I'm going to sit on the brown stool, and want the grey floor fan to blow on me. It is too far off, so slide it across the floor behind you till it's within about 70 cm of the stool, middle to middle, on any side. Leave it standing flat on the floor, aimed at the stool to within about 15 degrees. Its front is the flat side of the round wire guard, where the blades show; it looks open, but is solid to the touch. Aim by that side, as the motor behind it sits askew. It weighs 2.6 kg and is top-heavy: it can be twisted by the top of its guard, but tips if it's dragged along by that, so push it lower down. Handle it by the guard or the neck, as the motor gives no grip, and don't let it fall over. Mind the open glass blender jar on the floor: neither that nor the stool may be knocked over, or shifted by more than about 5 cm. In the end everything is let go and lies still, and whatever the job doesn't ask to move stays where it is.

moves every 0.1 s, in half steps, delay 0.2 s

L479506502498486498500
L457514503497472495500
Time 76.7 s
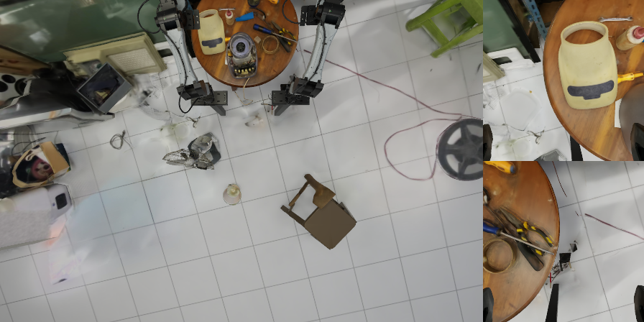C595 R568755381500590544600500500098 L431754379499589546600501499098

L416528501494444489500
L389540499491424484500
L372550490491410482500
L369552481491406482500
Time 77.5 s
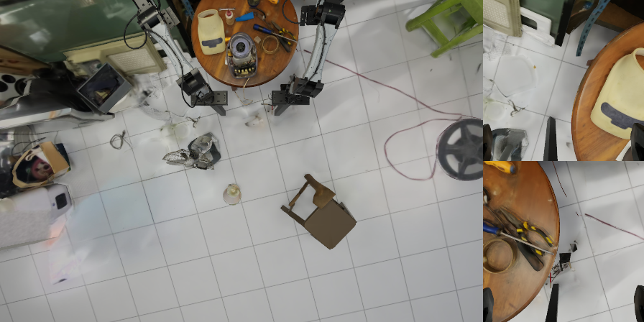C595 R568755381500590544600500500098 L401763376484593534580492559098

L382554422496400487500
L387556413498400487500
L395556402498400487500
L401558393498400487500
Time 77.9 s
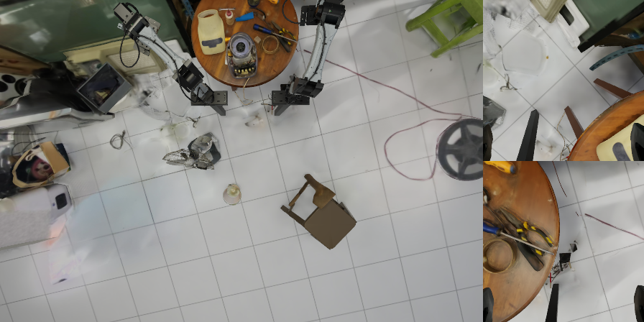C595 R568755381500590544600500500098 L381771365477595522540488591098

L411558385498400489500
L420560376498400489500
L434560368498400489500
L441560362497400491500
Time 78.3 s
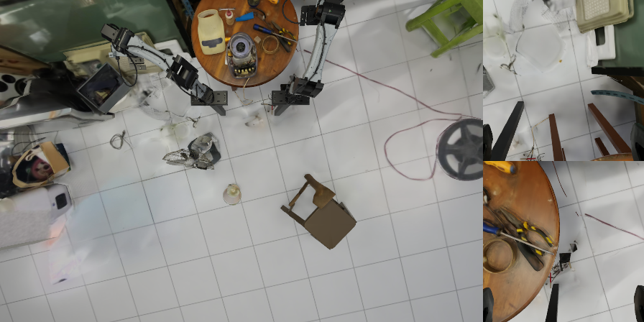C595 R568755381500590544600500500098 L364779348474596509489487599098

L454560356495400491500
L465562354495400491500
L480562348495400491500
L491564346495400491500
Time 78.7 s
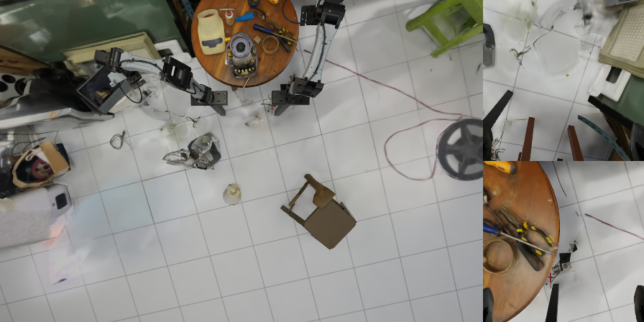C595 R568755381500590544600500500098 L354787326477597497441488580098

L507564343495400491500
L515562344494400491500
L533564345494400491500
L543562347494400491500
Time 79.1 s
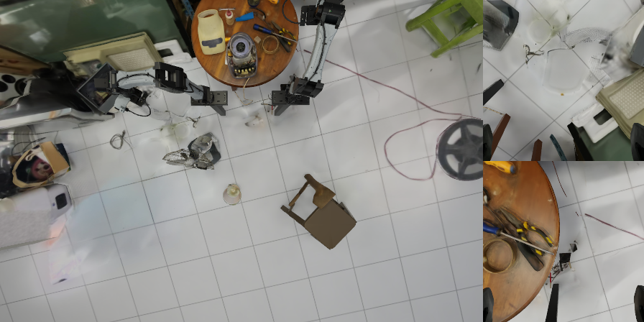C595 R568755381500590544600500500098 L351796301484598487409490540098

L561564350494400491500
L570564354492400490500
L586564361492400490500
L592564368492400488500
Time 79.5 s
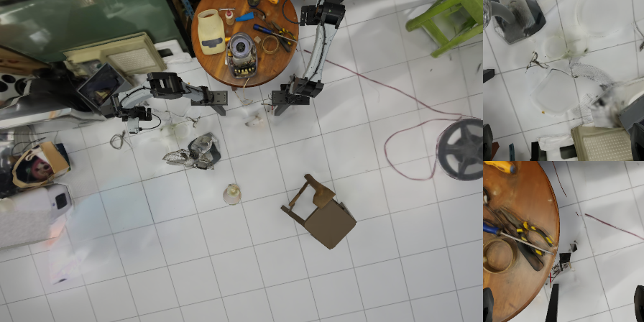C595 R568755381500590544600500500098 L355805275494598480401492490098

L607564377492400488500
L616562382492400488500
L630562395492400486500
L635562402490400486500
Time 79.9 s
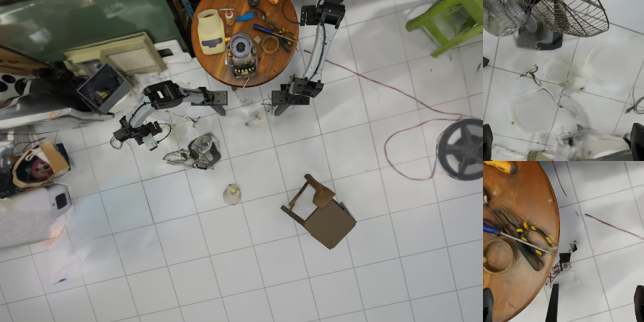C595 R568755381500590544600500500098 L368814253506597478419492442098

L627556425493410484500
L618550444493422484500
L593538468497440485500
L578530483498454487500
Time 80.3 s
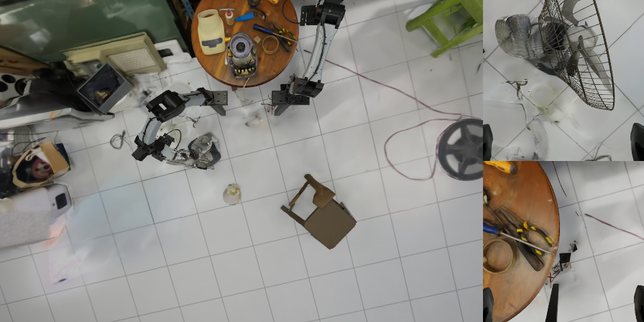C595 R568755381500590544600500500098 L387822235518596481456491410098

L553522499500472488500
L537516509502484486500
L528512513504492487500
L526510515504496487500
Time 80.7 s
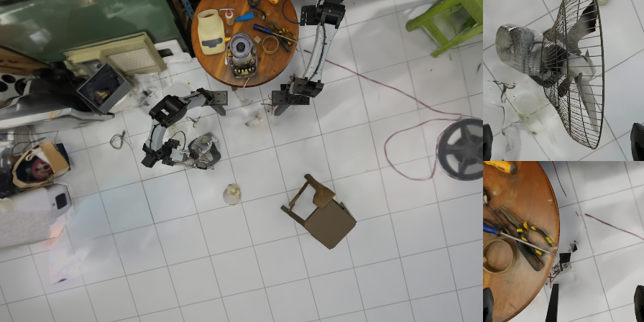C595 R568755381500590544600500500098 L395825230523596483477488403098

L526510515506496487500
L526510515506496487500
L525510517506498487500
L522506516506498489500
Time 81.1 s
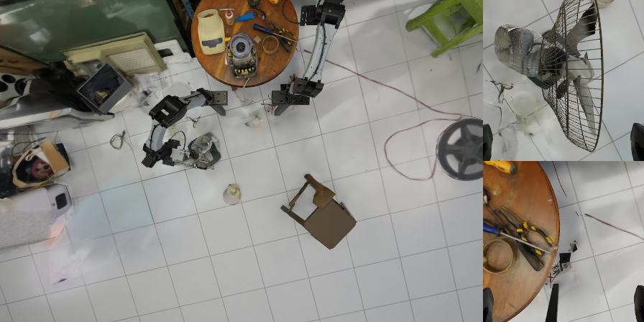C595 R568755381500590544600500500098 L395826230524596482479487403098

L516502513505500493500
L509500508
L503500505
hold
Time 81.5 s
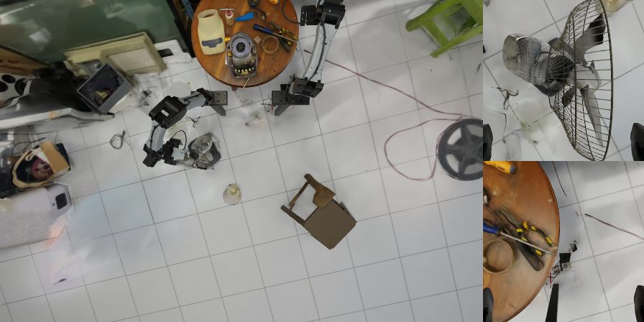C595 R568755381500590544600500500098 L398827231528595484479490403098

hold
hold
hold
L497516483501500508500
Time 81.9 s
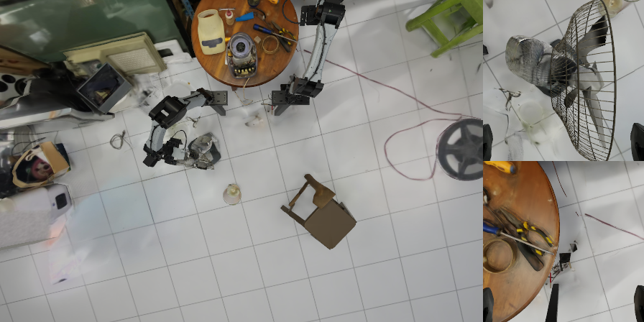C595 R568755381500590544600500500098 L398827232529595485479491403098

L494530466502500514500
L488552451504502525500
L478568441504504535500
L468550452502506535500
L461554459499508538500
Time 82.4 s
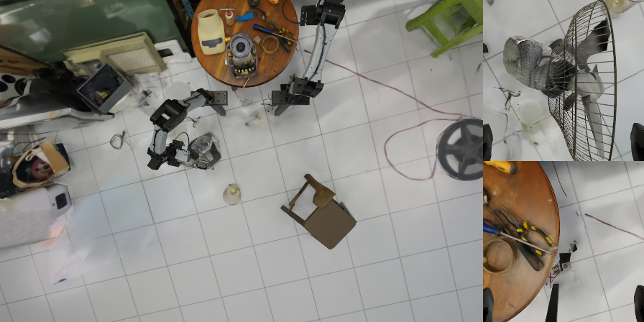C595 R568755381500590544600500500098 L401832228527596489482493402098

L458562462499508542500
L463552469500508536500
L466564472498508532500
L464566471497508530500
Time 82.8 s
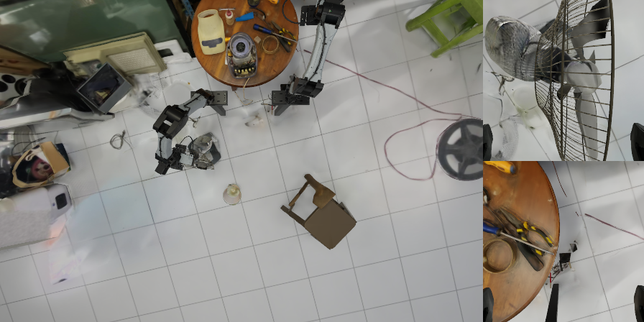C595 R568755381500590544600500500098 L400842224514599491482494402098

L463552477495506526500
L469550478494506521500
L472542477493504517500
L472536475491504515500
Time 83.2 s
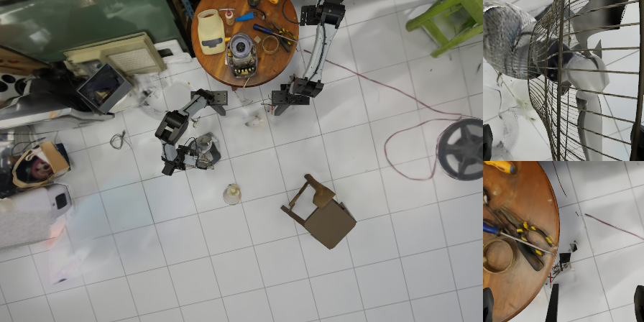C595 R568755381500590544600500500098 L400852223505600494482495402098

L476532477494504513500
L477516480494504513495
L477504480494504511495
L477498482494502511489
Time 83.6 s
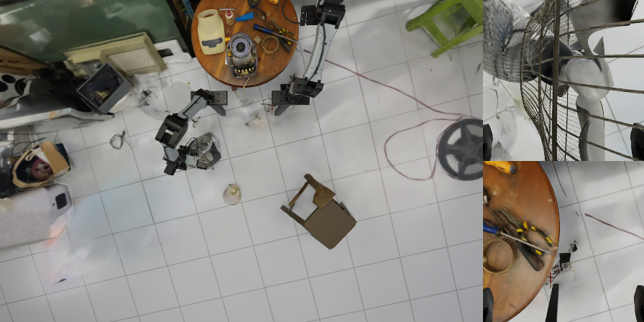C595 R568755381500590544600500500098 L399858222503600493481494402097

L478496484494502511489
L478496484494502511489
L478498484496502509489
L482498487497502508489
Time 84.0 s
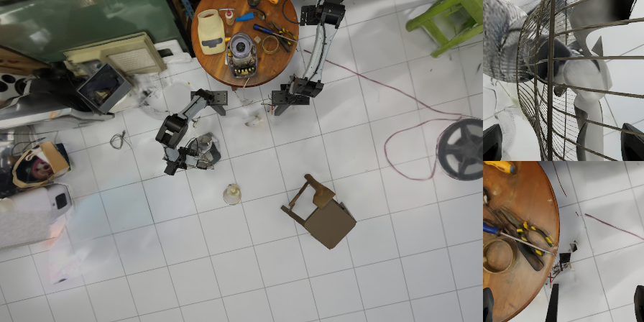C595 R568755381500590544600500500098 L398859222502600492481493402083

L488498490497502506489
L491498494497502504489
L494498497500502502489
L498498500500500500489
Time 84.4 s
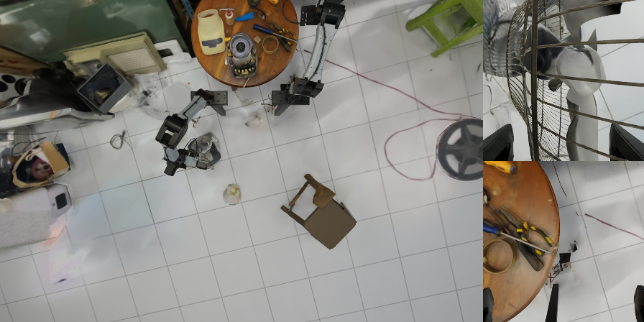C595 R568755381500590544600500500098 L397859220499600491481491402066

L499500504502500500489
L503500507502500498489
L503502507502500498489
L503502507502500498495
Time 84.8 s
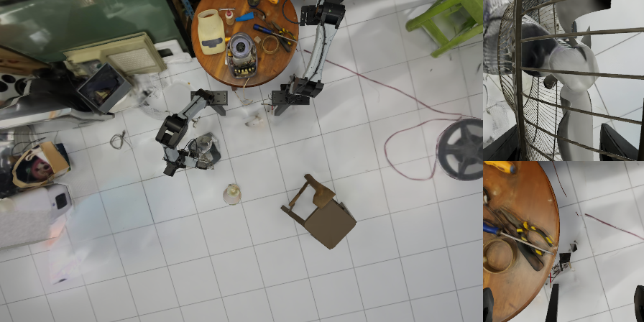C595 R568755381500590544600500500098 L396858219498599489481489402055

L503500507502500498495
L502496500504502499495
L501492496504502499505
L498492489507508497500
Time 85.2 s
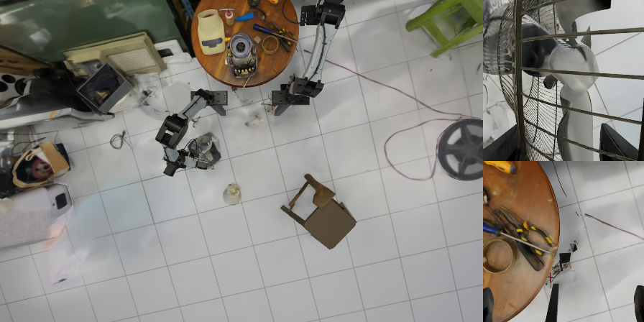C595 R568755381500590544600500500098 L396858219498599489481489402055

L497492483507512497500
L499492484504520499500
L501494484500526500500
L503494484496534501505
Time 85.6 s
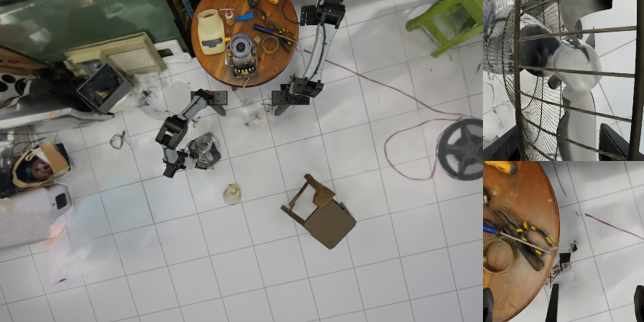C595 R568755381500590544600500500098 L396858219499600494480494402054

L505494483494544499500
L509494483492554499500
L511494482492562497500
L513496482491568494500
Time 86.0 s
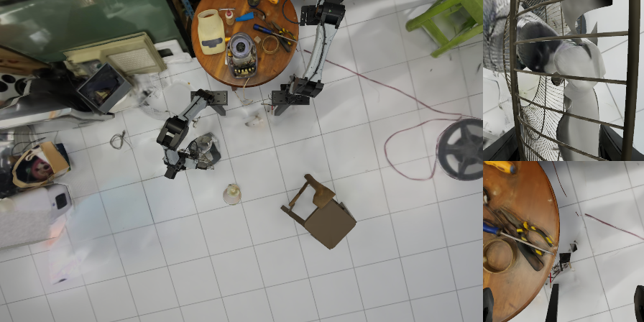C595 R568755381500590544600500500098 L396858219496600497476496403054

L513496482489570494500
L514496480489570496500
L512496476486570498500
L510496475486570498500
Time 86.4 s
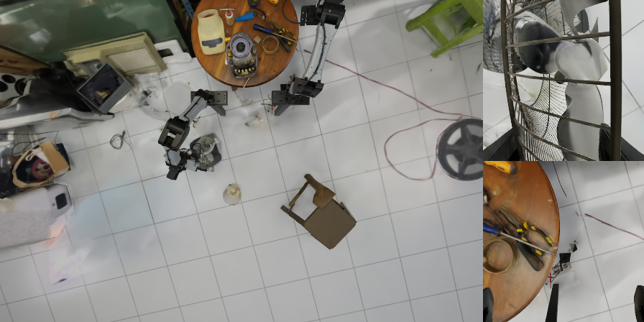C595 R568755381500590544600500500098 L398858219495600499460497409054

L509498473486572498500
L509498471484572497500
L508498469484572499500
L506498467484574499500
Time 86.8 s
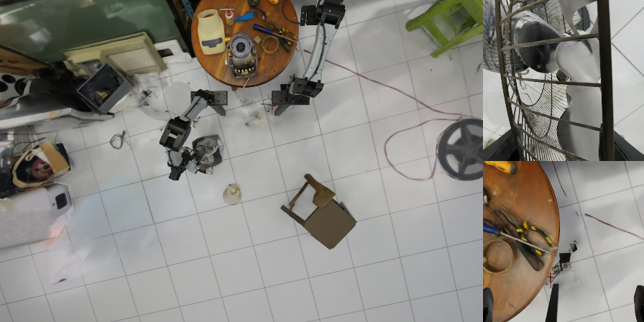C595 R568755381500590544600500500098 L400858219494600502443498418054

L505498462482574501500
L503498462482574501500
L501498460481572503500
L500498455481572503500
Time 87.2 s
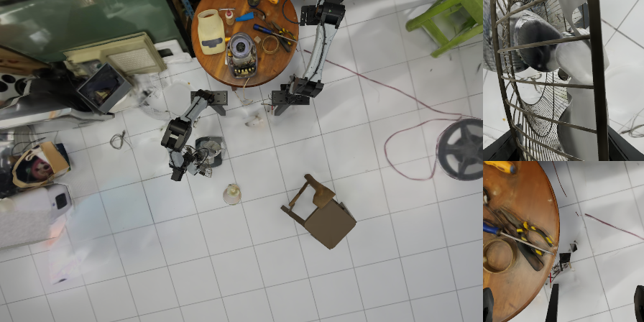C595 R568755381500590544600500500098 L402857220494600505428499431055

L496498453481572505500
L494498452481570505500
L493498450479568504500
L495500448478562508500
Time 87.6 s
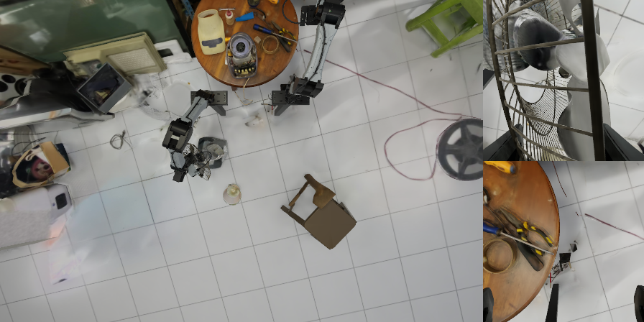C595 R568755381500590544600500500098 L404857220495600507415499447055

L497500451478558508500
L502502452478552510500
L504504454476548512500
L505502458475540514500
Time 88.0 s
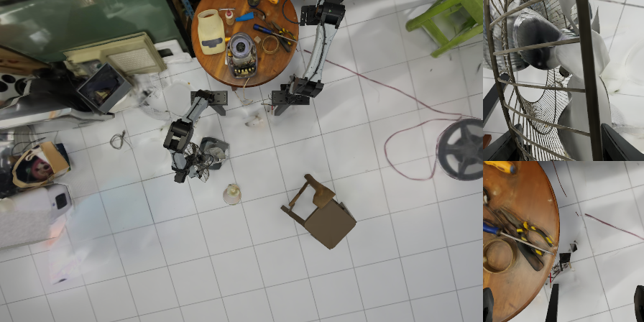C595 R568755381500590544600500500098 L406857220495600509408499462055

L509500463475538514500
L511498472475540516500
L512496478475542514500
L506496491478546512500
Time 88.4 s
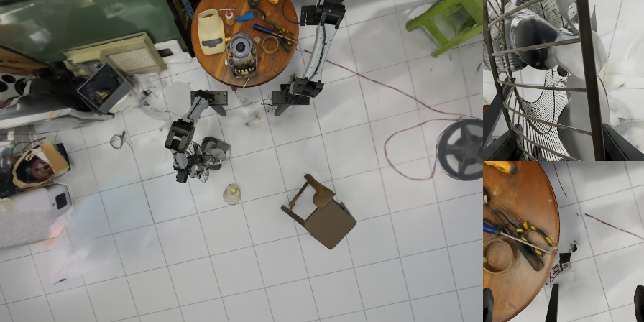C595 R568755381500590544600500500098 L408857220493599508405496469055

L498496502480552511500
L492496513482558509500
L488496520484562509500
L500500500500500500500
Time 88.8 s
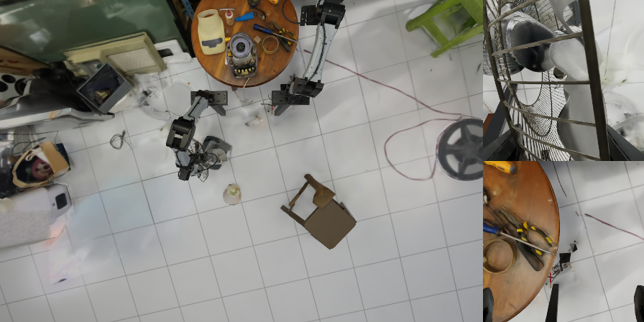C595 R568755381500590544600500500098 L409857223490599506403492477055

L500500500500500500500
L500500488502494498500
L500500488
L500500488
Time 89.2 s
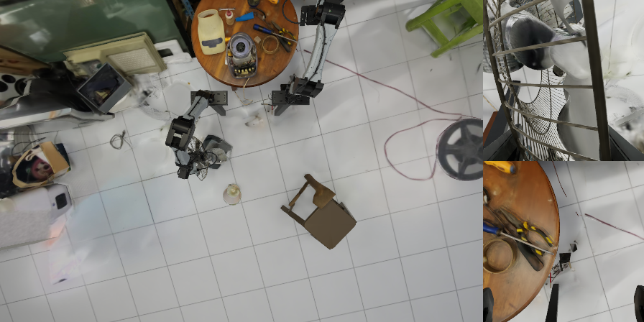C595 R568755381500590544600500500098 L409857225491599508402493481055

L500500488
L500500488
L508502491483496503500
L515502497473496505500
L520500503474500508500
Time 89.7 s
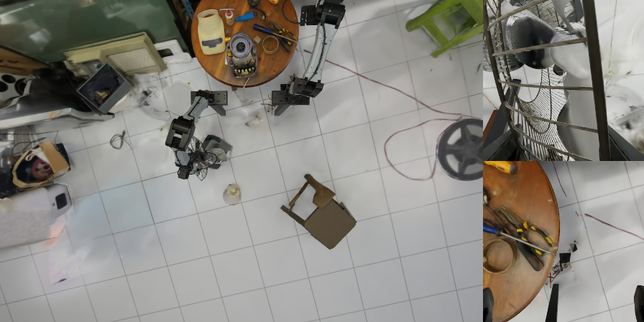C595 R568755381500590544600500500098 L409857225491599509402493481055

L523498506481506505500
L522498512491514503500
L521500520493518503500
L517500527496526501500
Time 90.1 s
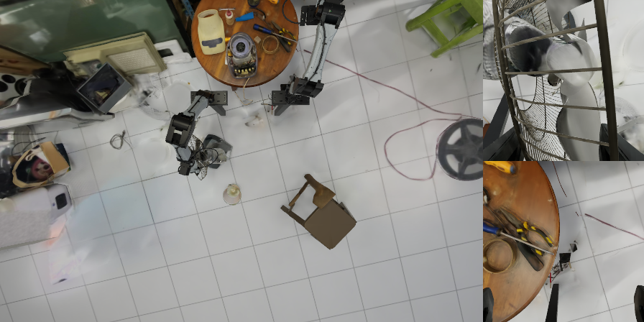C595 R568755381500590544600500500098 L409857226488599499403488480055

L514500535498530500500
L511502539498534500500
L510502544500538498500
L508502546498542498500
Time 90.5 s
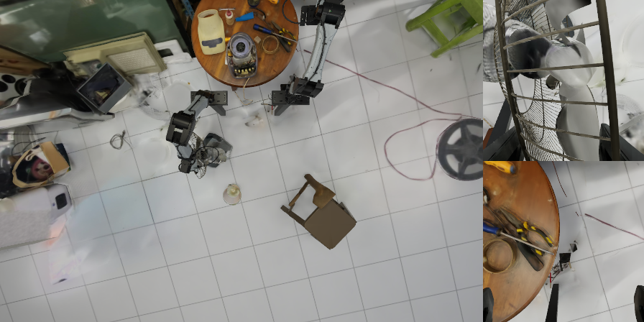C595 R568755381500590544600500500098 L409856228486599498402486486055

L508502548498542498500
L510502546498544498500
L510502544498544498500
L511502541498544500500
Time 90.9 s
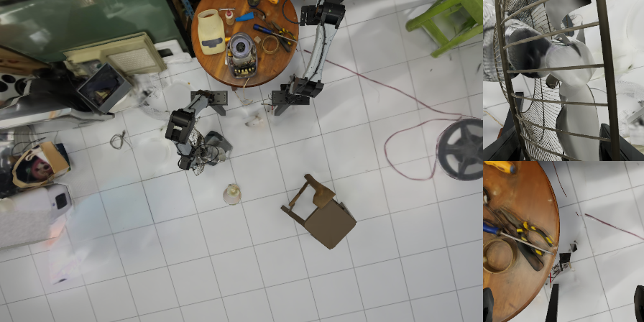C595 R568755381500590544600500500098 L409856234486599500401486498055

L511502539496542499500
L506504536496540497500
L498506532494538497500
L490508525495532495500
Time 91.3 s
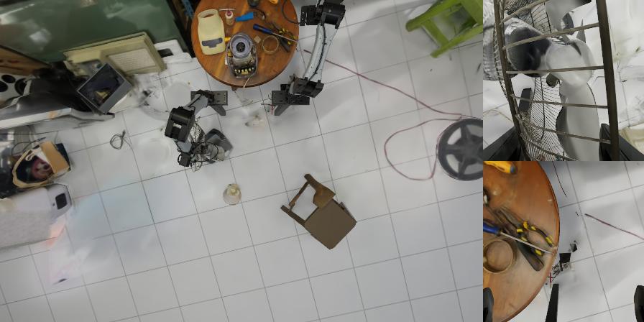C595 R568755381500590544600500500098 L410856240487599503401487510055

L486508520492532497500
L487508514492528497540
L487508514494528497540
L490490508494520497527
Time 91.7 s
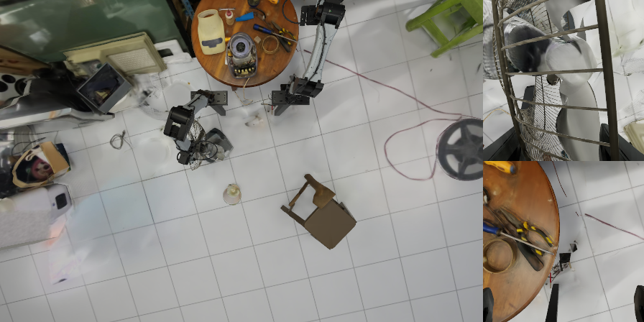C595 R568755381500590544600500500098 L409857243488599504402488516063

L501470496494510499505
L503424494494506499500
L503378492492506499500
L475356492479504502500
